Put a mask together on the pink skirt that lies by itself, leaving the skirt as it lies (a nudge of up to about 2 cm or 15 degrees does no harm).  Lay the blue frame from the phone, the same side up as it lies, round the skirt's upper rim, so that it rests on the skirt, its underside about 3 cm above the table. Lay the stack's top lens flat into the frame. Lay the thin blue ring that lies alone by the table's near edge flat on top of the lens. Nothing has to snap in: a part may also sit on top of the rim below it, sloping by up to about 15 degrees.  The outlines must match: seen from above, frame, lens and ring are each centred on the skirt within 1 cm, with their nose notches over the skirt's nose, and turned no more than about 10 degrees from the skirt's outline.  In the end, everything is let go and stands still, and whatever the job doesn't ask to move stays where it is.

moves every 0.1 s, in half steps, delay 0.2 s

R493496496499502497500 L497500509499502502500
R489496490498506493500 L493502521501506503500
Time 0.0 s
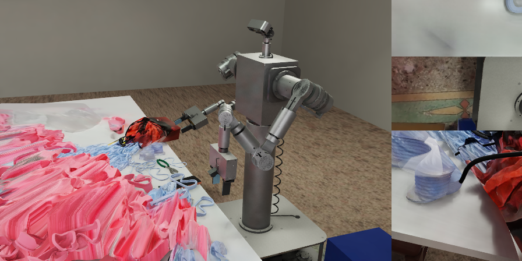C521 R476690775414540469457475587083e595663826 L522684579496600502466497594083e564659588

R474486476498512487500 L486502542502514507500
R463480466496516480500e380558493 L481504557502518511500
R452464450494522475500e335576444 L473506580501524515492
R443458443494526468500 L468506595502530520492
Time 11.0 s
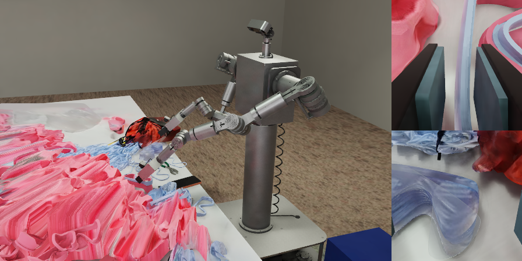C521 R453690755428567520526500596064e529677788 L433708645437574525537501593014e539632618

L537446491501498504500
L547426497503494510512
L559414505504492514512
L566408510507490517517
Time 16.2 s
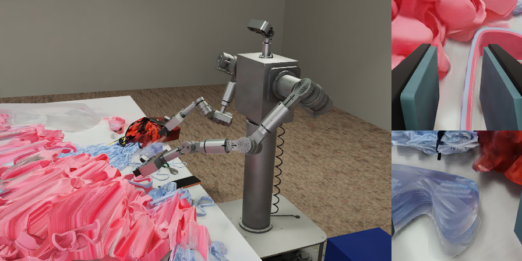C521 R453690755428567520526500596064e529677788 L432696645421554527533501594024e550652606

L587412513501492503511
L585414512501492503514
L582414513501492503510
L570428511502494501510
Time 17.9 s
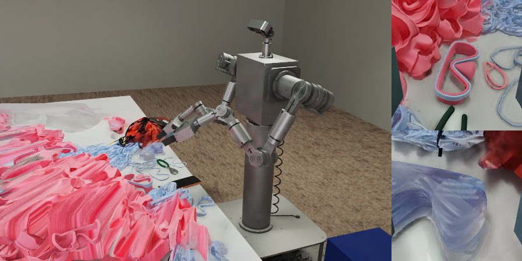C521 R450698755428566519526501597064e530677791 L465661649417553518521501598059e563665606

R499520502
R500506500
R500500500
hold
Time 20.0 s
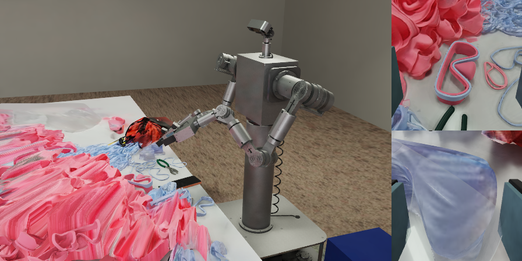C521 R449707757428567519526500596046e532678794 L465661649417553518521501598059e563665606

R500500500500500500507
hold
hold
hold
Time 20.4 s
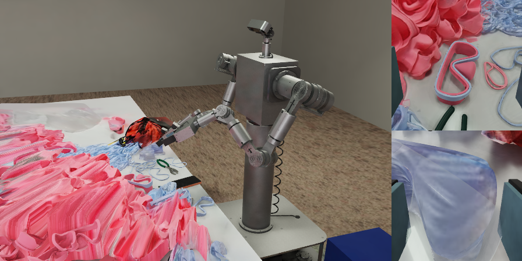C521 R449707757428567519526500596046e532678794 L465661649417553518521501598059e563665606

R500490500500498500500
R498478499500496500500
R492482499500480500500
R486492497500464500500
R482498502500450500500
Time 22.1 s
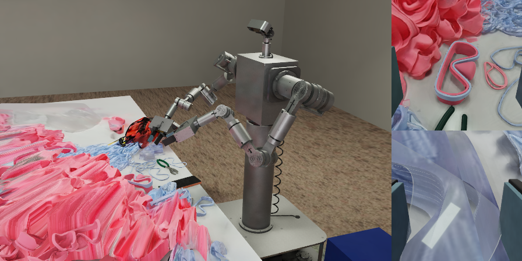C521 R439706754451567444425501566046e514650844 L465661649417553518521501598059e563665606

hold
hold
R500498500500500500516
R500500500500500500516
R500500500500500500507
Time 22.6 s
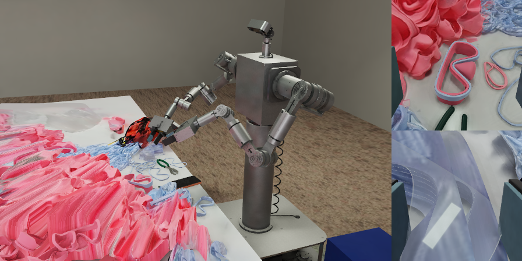C521 R438706755451567444425500566050e513649845 L465661649417553518521501598059e563665606

hold
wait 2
R500490500
R500480500
R499466496499504502500
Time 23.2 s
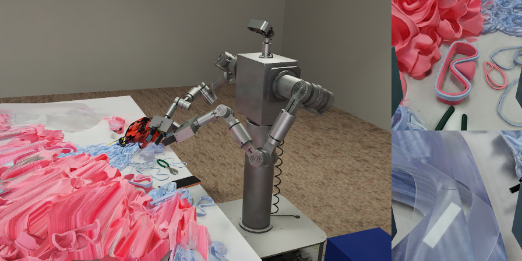C521 R438706755451567444425500566061e513649845 L465661649417553518521501598059e563665606

R501458492499508504500e494490504
R505474480496522505500e513530481
R506494475497534509500
R519506458492546510500
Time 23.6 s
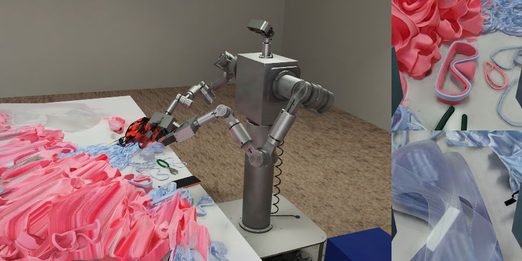C521 R438698754446565447429499571061e514650843 L465661649417553518521501598059e563665606

R519508450492554512500
R524508443492556512500
R523508444494558513500
R521506444492556512500
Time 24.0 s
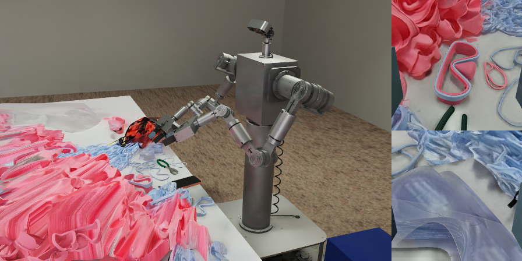C521 R440698746424557469460496592061e523668824 L465661649417553518521501598059e563665606

R521504446492552512500
R517508457495540509500
R512512464497530508500
R505518485499518504500
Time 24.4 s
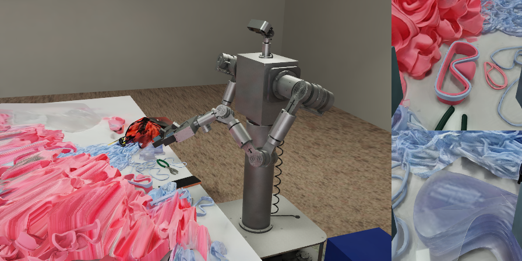C521 R444700737413549500500499600061e532678795 L465661649417553518521501598059e563665606

R501520490
R498514499
R500504500
hold
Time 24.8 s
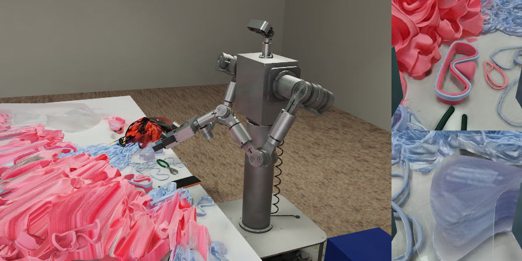C521 R445704734413547510511500599061e533677785 L465661649417553518521501598059e563665606

hold
R500506500
R498512499
R498514499
R500512500
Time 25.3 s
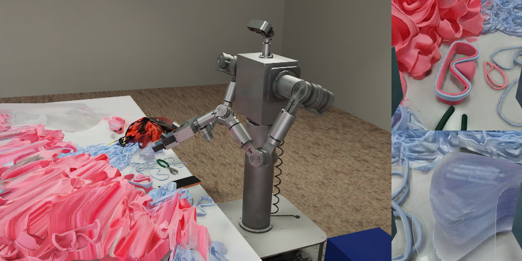C521 R445705734412547510511500599061e533677784 L465661649417553518521501598059e563665606

R500506500500500500495
R500502500500500500495
R500500500500500500494
R500500500500500500494
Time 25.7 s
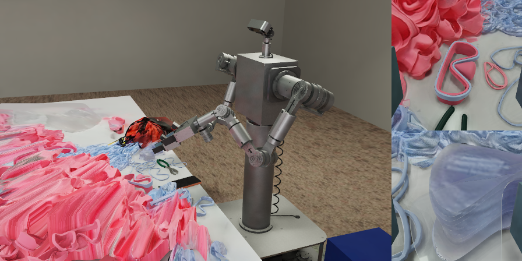C521 R444707734412547510511500599059e533677784 L465661649417553518521501598059e563665606

R500500500500500500494
R500500500500500500494
R500500500500500500494
R500500500500500500494
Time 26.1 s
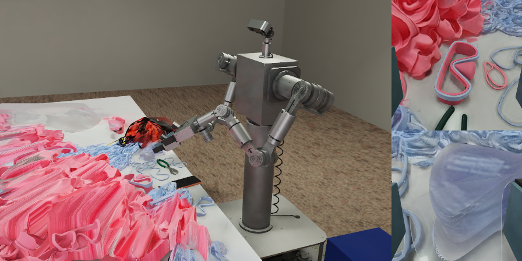C521 R445707734412547510511500599051e533677784 L465661649417553518521501598059e563665606

R500500500500500500494
R500500500500500500494
R500500500500500500494
R500500500500500500495
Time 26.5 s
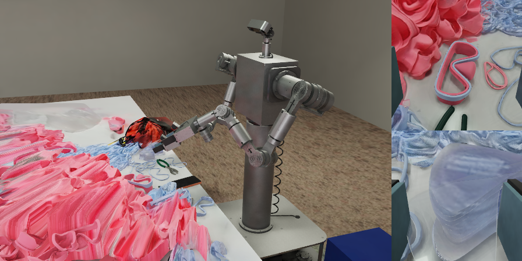C521 R444707734412547510511500599045e533677784 L465661649417553518521501598059e563665606

R500500500500500500495
R500500500500500500507
hold
hold
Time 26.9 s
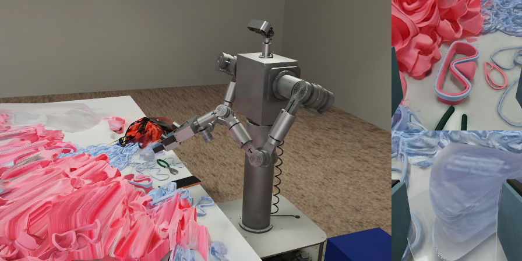C521 R445707734412547510511500599044e533677784 L465661649417553518521501598059e563665606

hold
R500488500
R500478500
R499462483500494500500
R498448468500490500500
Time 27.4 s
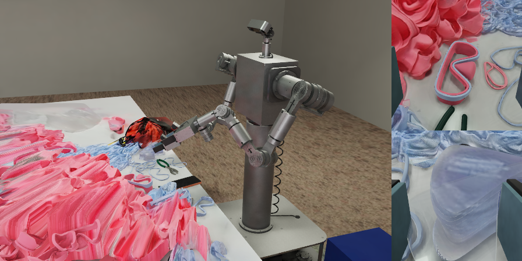C521 R445706733412547509511500599044e532677784 L465661649417553518521501598059e563665606

R497460440499482502500
R497480416499474502500
R495492401500468500500
R496494395500466500500
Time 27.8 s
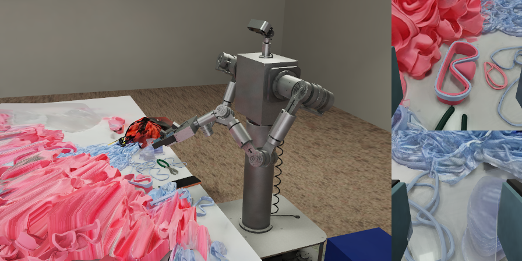C521 R444698724412547500501500600044e530676782 L465661649417553518521501598059e563665606

R496494393500466500500
R496496393500466500500
R496496393499466502500
R494496392499466502500
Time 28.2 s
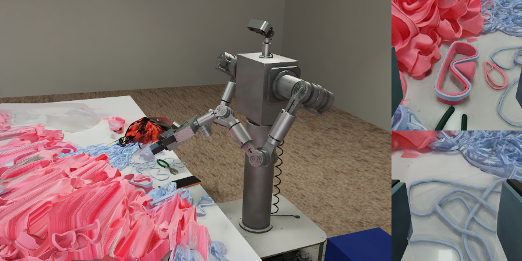C521 R443697702415547478475500597044e524673777 L465661649417553518521501598059e563665606

R494496392502466501500e454464467
R496494395502466501500e453460463
R493496396499470502500
R495502397499472502500
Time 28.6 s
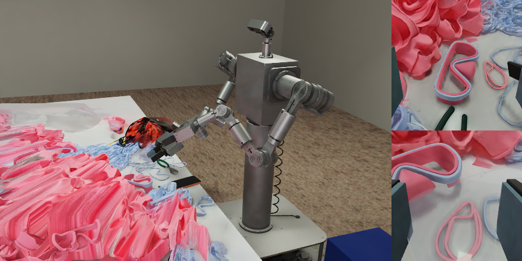C521 R443697678423547457451501587044e517667770 L465661649417553518521501598059e563665606

R497510410500480500500
R495516427500490500500
R498514451
R500508470e502472463
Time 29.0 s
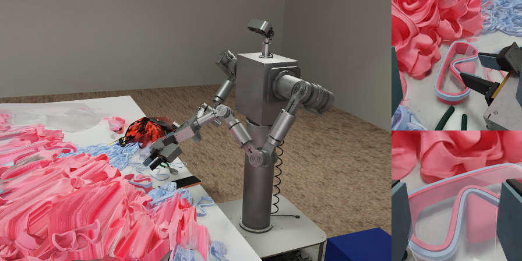C521 R442699658432547444436501577044e513659759 L465661649417553518521501598059e563665606

R501504485e495482484
hold
hold
hold
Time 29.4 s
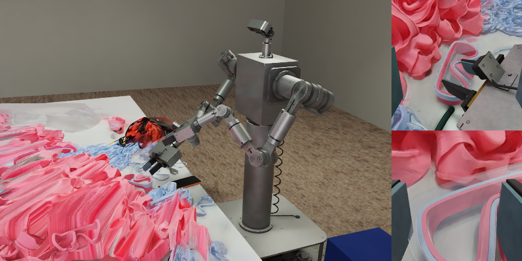C521 R442701652433547443435501576044e514654752 L465661649417553518521501598059e563665606

hold
R493508496
R486514491
R485524489
R486530487
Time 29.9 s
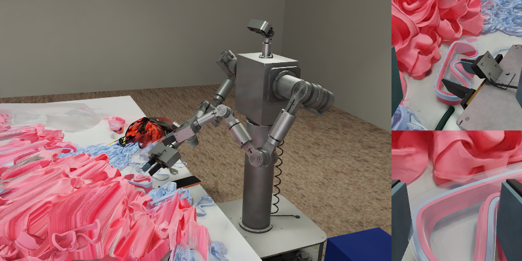C521 R441703652433547443436501577044e515653750 L465661649417553518521501598059e563665606

R484522497504498506500
R488514498503498505500e486478480
R492506497e480482491
R490504503504500506500e487488495
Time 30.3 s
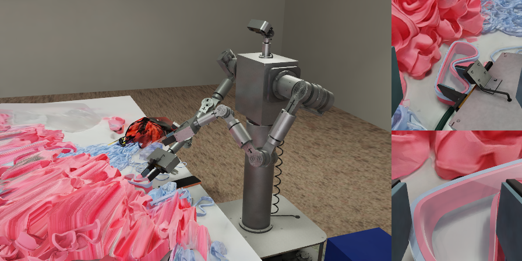C521 R440708650434548442435503576044e517648743 L465661649417553518521501598059e563665606

R496498501
hold
hold
hold
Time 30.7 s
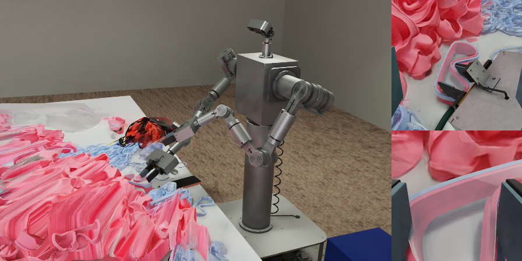C521 R439709650433547443435500576044e515646742 L465661649417553518521501598059e563665606

hold
R499500497
R497500495
R496498492
R496500494
R495498496
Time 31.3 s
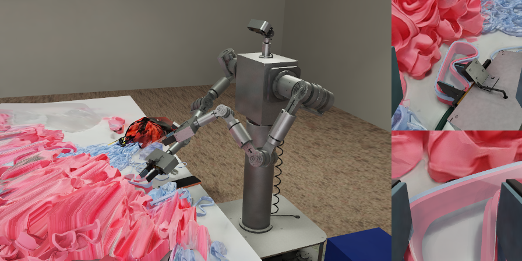C521 R438709650433547443436500576044e514645741 L465661649417553518521501598059e563665606

R496498499
hold
R497500503
R497500503
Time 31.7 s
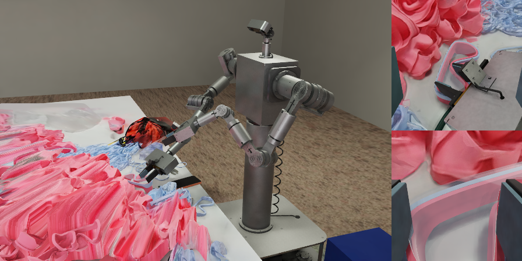C521 R438709649433547443435500576044e515643738 L465661649417553518521501598059e563665606

hold
hold
hold
hold
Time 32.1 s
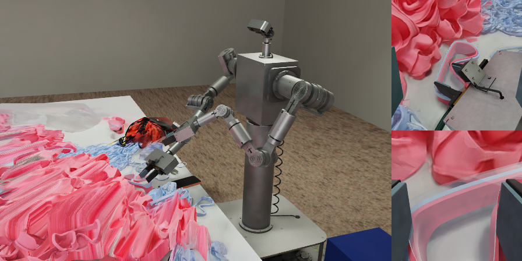C521 R438709649433547443435500576044e515643738 L465661649417553518521501598059e563665606

hold
R500500500500500500514
R500500500500500500510
hold
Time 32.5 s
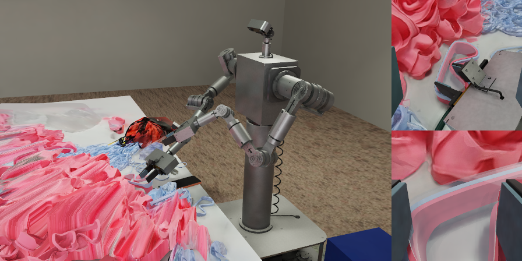C521 R438709649433547443435500576047e515643738 L465661649417553518521501598059e563665606

hold
hold
hold
hold
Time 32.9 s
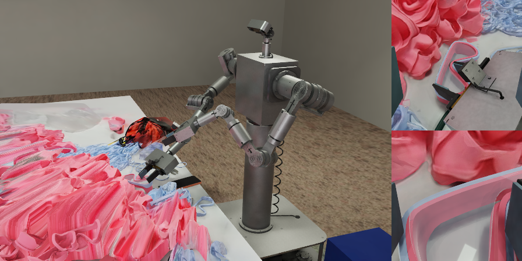C521 R438709649433547443435500576054e513641739 L465661649417553518521501598059e563665606

R503488503
R508478507
R524458523497502495500
R536450544e404444571
R548466569499506496500
R556500595501510492500
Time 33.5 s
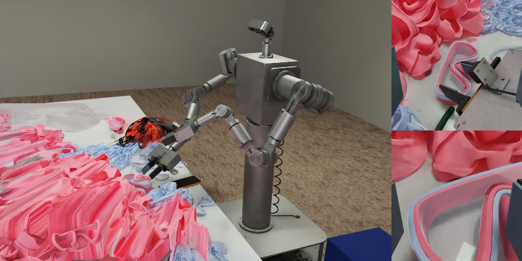C521 R441705652433548444435499576054e503632742 L465661649417553518521501598059e563665606

R566510605505508491506
R566510611504510493506e470548595
R570512612504510493506e486572603
R573520616504512489500
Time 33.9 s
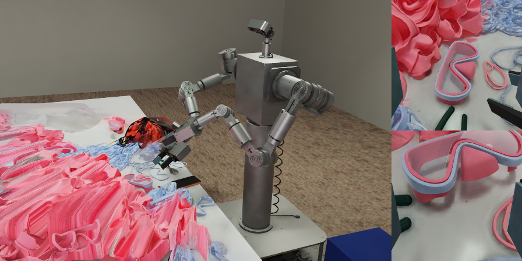C521 R455701672431551448440500580058e489630760 L465661649417553518521501598059e563665606

R572516611503510491505
R572514611504510493500e522574590
R570514612504510493505e537584595
R573520616504510489500
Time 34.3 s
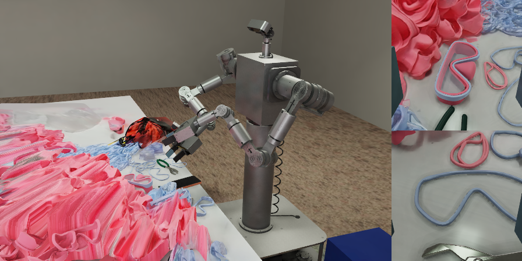C521 R470703696430555455446500584065e488641778 L465661649417553518521501598059e563665606

R560514596504508493500
R551512579504506495500e540546558
R535508552501504496500e536540548
R522510535501504496500
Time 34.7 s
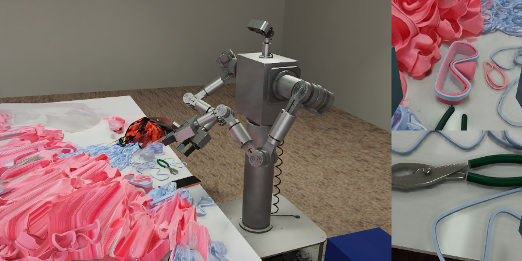C521 R483705717430560461452500588069e494654794 L465661649417553518521501598059e563665606

R510504514
R503502505
hold
hold
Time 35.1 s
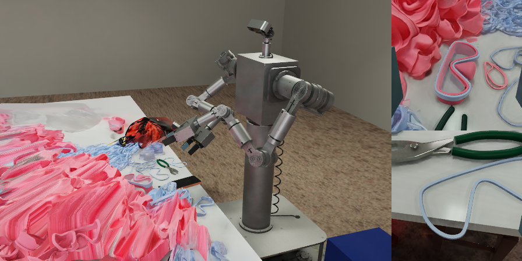C521 R487706723430561463454501589069e498658799 L465661649417553518521501598059e563665606

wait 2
R496504494
R491510490499500504500
R477522480494502511500
R468534470493502515500e519518494
R469542473493500515500e523520493
